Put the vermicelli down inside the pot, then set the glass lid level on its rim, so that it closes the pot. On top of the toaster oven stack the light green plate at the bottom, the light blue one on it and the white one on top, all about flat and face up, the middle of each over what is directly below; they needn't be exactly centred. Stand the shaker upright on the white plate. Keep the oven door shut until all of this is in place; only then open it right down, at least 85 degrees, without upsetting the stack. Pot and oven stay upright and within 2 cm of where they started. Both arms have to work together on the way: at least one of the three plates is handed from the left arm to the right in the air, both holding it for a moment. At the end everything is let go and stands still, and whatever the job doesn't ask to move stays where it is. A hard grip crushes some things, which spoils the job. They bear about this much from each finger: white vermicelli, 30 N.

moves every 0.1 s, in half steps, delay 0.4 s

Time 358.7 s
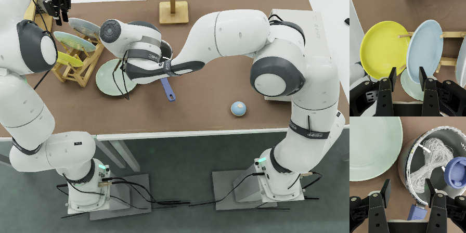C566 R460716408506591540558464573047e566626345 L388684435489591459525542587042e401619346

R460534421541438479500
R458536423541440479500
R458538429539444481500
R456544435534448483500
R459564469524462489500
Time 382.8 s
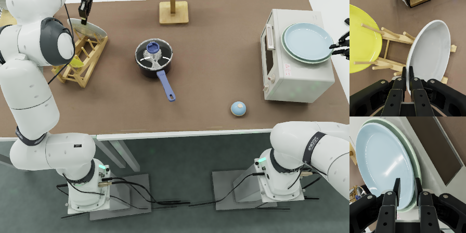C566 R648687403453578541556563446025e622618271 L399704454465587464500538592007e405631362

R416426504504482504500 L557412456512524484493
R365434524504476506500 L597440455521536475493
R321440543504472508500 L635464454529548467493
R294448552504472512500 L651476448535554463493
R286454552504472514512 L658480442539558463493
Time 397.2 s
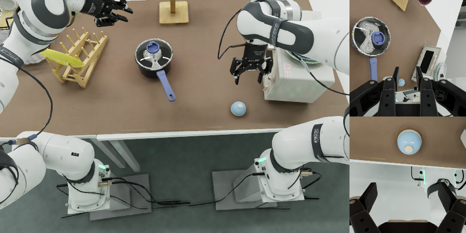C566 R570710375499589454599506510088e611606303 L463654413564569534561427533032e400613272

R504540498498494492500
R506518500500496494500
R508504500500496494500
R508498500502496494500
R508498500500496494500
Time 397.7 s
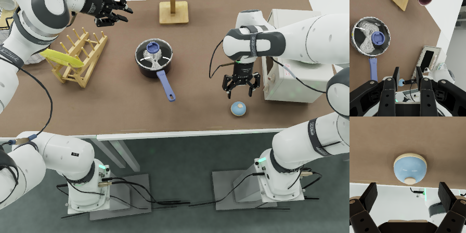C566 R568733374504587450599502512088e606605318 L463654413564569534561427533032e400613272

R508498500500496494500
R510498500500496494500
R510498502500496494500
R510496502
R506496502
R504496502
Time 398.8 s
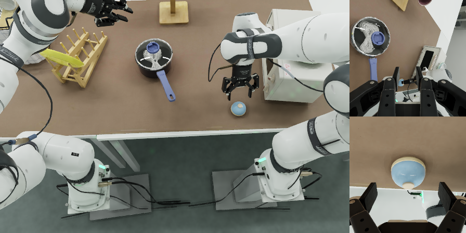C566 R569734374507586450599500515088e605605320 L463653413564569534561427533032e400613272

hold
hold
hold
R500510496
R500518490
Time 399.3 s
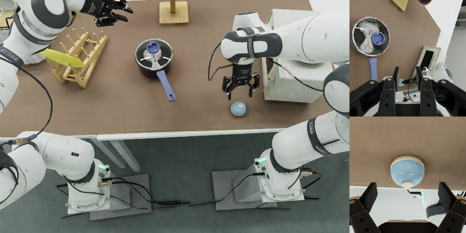C566 R569734374508586450599500514088e605605320 L463653413564569534561427533032e400613272

R502534482
R503548474
R505562468
R505566464
R503560468
R499550472
R497534480504504504500
R492522486504504506500
R492514488504504506460
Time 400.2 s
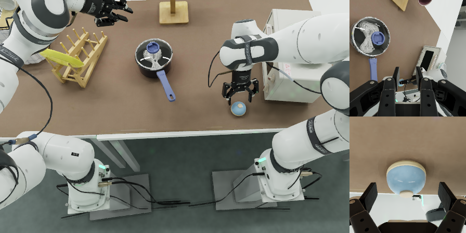C566 R570741370509586449599498515088e604606322 L463653413564569534561427533032e400613272

R490512490502504506460
R490510490502504506460
R490510490502504506460
R490510490502504506460
R490510490502504506460
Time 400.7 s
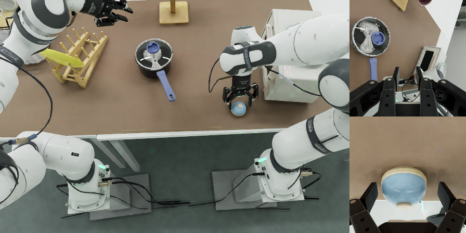C566 R571745368510586449599498515079e603606323 L463653413564569534561427533032e400613272

R490498496502504506460
R488484504502504506490
R485456520502504506490
R485426538
R487396552
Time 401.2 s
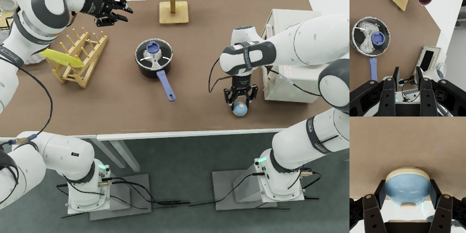C566 R571745368510586449599498515064e603606323 L463653413564569534561427533032e400613272

R490376558
R509360554
R525352549
R543336543
R557324540
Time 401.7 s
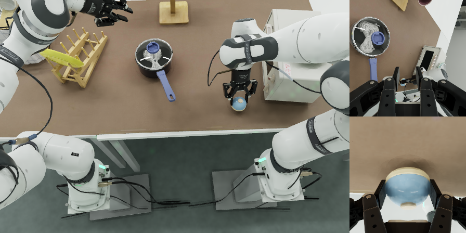C566 R569737373508586450599499514064e604606321 L463653413564569534561427533032e400613272

R567316538
R571314538
R583322542
R593332551
R614358565
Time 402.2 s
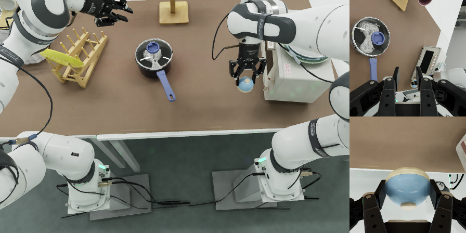C566 R572710381506586449599500512064e607605314 L463653413564569534561427533032e400613272

R632382576
R650424588
R659458598494496498490
R659494602492496498490
R657516600492496498490
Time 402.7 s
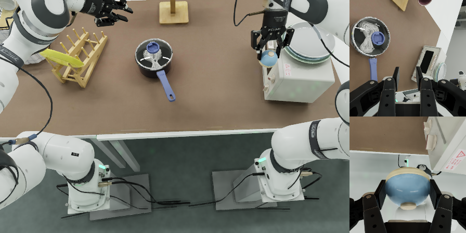C566 R587680389506587452599500512064e610605310 L463653413564569534561427533032e400613272

R638526590492496498490
R622526581494496498490
R594516565496494498490
R575508550498494498490
R549498533498494498490
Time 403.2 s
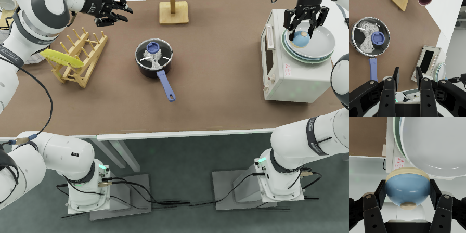C566 R614675404505588452599500512064e611605320 L463653413564569534561427533032e400613272

R531492521500494498490
R524490513500494498490
R520490509
R520492507
R520492507
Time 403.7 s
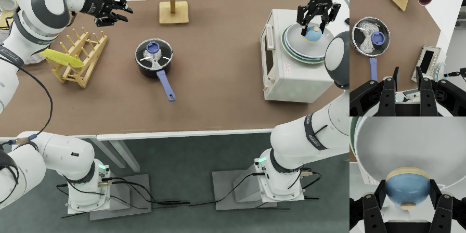C566 R628679413505587450599501512064e612607332 L463653413564569534561427533032e400613272

R518494504
R512496504
R506498502
hold
hold
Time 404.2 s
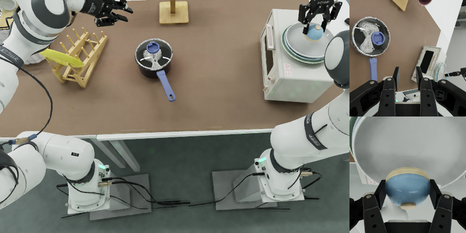C566 R629678414506587451599500513064e612607332 L463653413564569534561427533032e400613272

hold
hold
hold
hold
hold
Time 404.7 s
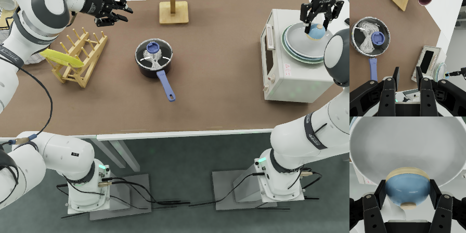C566 R630678415507587451599500514064e612607333 L463653413564569534561427533032e400613272

hold
R498512500
R498522500
R498540500
R500556502
R500560502
R498558500
R498550498
R498542496
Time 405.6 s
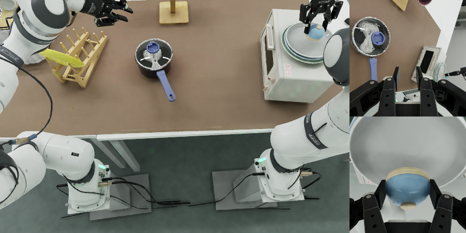C566 R630679415507586450599500514064e612607334 L463653413564569534561427533032e400613272

R498532496
R498522496
R498516496504504500520
R498514498504504500520
R498514498504504500520
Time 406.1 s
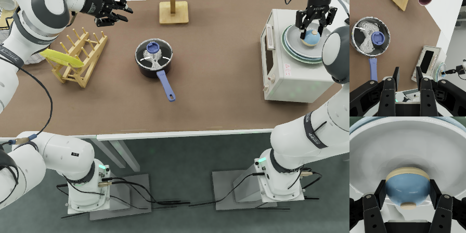C566 R630687416507586449599501515064e612608336 L463653413564569534561427533032e400613272

R498514498504502500514
R498496496
R496478494
R490442496506502496500
R484410498510500490500
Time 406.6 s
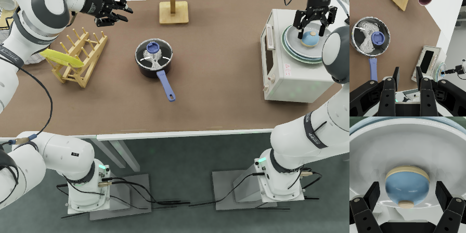C566 R630688416507586449599500515083e612608336 L463653413564569534561427533032e400613272

R462416507523492477500
R442436512535484461500
R422462516545478451500
R414486516552474445500
R416498510554472445460
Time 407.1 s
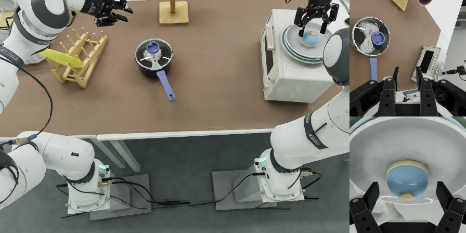C566 R630683417509587452599498515083e612607333 L463653413564569534561427533032e400613272

R422502506556474445460
R428500506555474447460
R430498508555474447475
R430500512555474447489
R428504516555474447500
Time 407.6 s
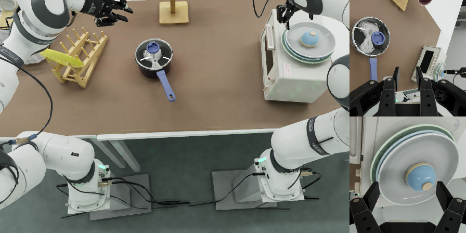C566 R615677423542589482589462524075e609605320 L463653413564569534561427533032e400613272

R421526520555474447500
R415546522555474447500
R419576530551476449500
R423600540547476453500
R465606549535484465500
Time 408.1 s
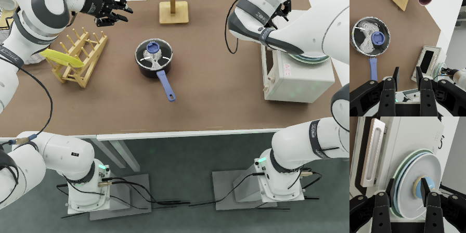C566 R600677426571568521565426518041e606605311 L463653413564569534561427533032e400613272

R502602556523492477500
R529574553512498488500
R539546545508502494500
R529514531506504498500
R515496520506502502500
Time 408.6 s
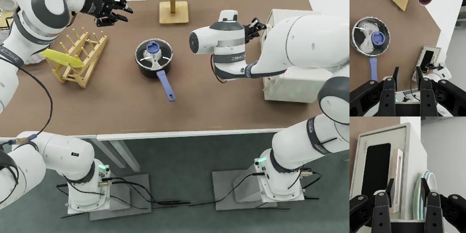C566 R587692431580533550538407502041e599606320 L463653413564569534561427533032e400613272

R504490514506500502500
R500488512506500502500
R502488512
R502490512
R502490510
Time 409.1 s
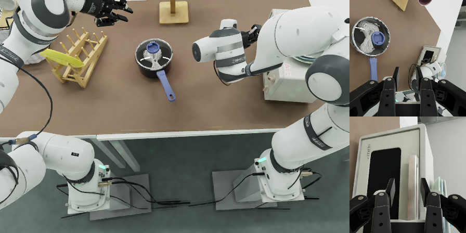C566 R592701436581528551533406500041e597608331 L463653413564569534561427533032e400613272

R502492508
R500494504
hold
hold
hold
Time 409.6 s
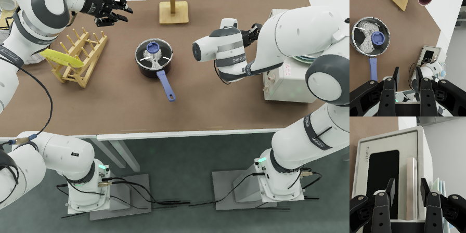C566 R592701437581528551534406498041e597608331 L463653413564569534561427533032e400613272

hold
hold
hold
hold
R508502502
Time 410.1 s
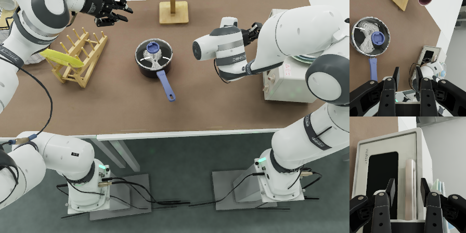C566 R592700438581528551534406497041e597608331 L463653413564569534561427533032e400613272

R512504504
R520508511
R524510515
R530514515
R532516515
R530518513
R528518511
R520514507
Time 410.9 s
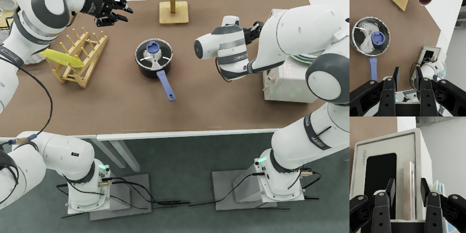C566 R594700439581528551534406497041e597608331 L463653413564569534561427533032e400613272

R514510504
R508508500498500500460
R506508500498500500460
R506508500498500500461
R506508500498500500476
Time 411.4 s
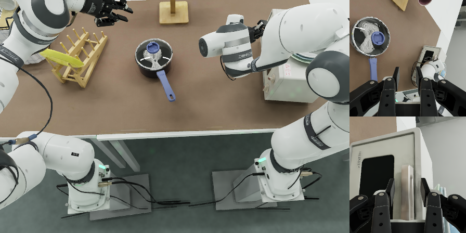C566 R598701442581528551534406497041e598608331 L463653413564569534561427533032e400613272

R508504500500500500484
R508504500500500500484
R508504500500500500483
R508504500
R508504500
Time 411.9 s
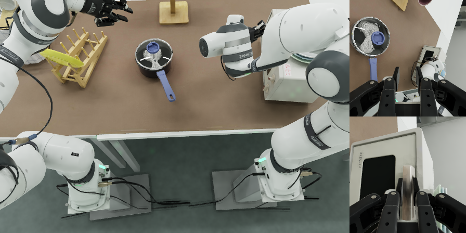C566 R598701442581528551535406497017e598608332 L463653413564569534561427533032e400613272

R508504500
R508504500
R508504500
R508504500
R504504500500500496490
R500504500498500494490
R492506502498500486490
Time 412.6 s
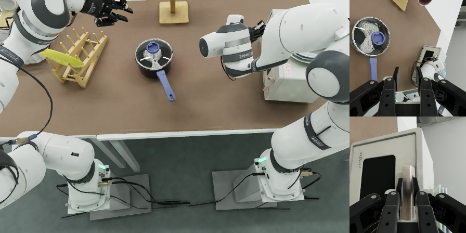C566 R598701442581528551535406497017e598608332 L463653413564569534561427533032e400613272

R482508502499500480490
R470512503497502470490
R458516503497502466490
R446520505497504464490
R434526506497504462490
R428530506495504462490
R426534506495504462490
R432536506495504466490
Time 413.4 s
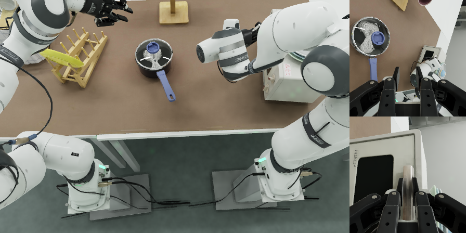C566 R597701442584518552522402498016e596610338 L463653413564569534561427533032e400613272

R438538506495504470490
R446536505495504476490
R454534505494504482490
R470522503498504498517
R482510504504502514517
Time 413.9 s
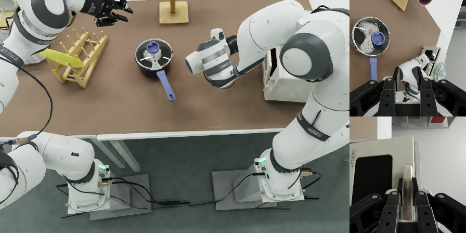C566 R589704442586497552498400498016e588618352 L463653413564569534561427533032e400613272

R486506506499502522530
R486500504493502526522
R490494500489504526525
R492492494485506526513
R494494492481506527526
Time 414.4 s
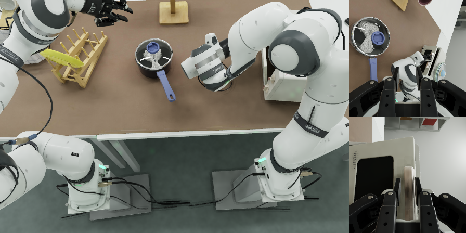C566 R585706443585491552491400498028e584622357 L463653413564569534561427533032e400613272

R494498490477506529517
R498506494473504533529
R500510496471502537517
R496520496469502537514
R492528492471502537500
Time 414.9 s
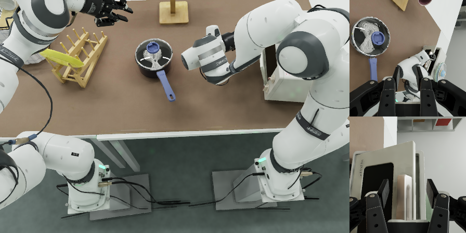C566 R585705447585506553506400501064e588618353 L463653413564569534561427533032e400613272

R484532490473500535500
R480536489473500533500
R480532485477500527500
R482524486479500521500
R484514482484500512500
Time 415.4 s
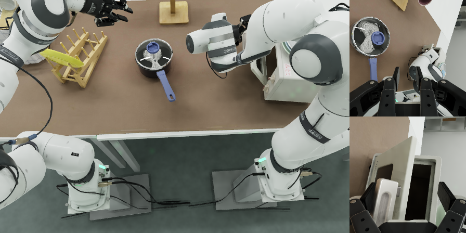C566 R586709450580533550529405515087e593613346 L463653413564569534561427533032e400613272

R486508482488500508500
R489504480490502504500
R489502480492502504500
R489502480492502504500
R489502480492502504500
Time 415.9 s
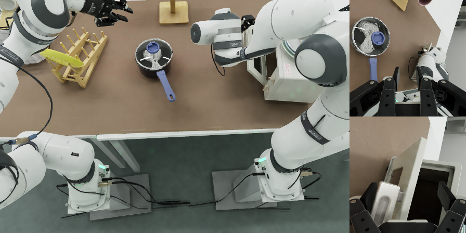C566 R584714452574548548541412524087e596612344 L463653413564569534561427533032e400613272

R490498482492502502500
R494496486
R498496492
R502496496
R504498498
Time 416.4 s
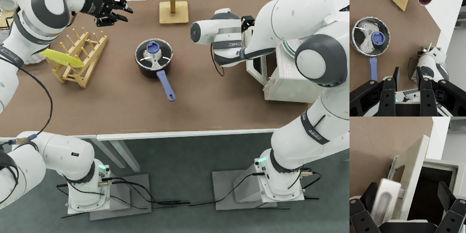C566 R583715450573550546543413525087e596612344 L463653413564569534561427533032e400613272

R504498498
R504498498
R504498498
hold
hold
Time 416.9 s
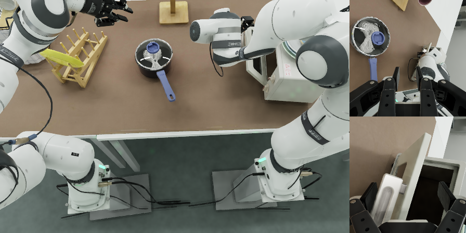C566 R582714449573551546544414527087e596612343 L463653413564569534561427533032e400613272

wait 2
R496506502498500504500
R492512504494500510500
R484524508492498514500
R476530515492496518500
R469540519492496518500
R465546521492496518500
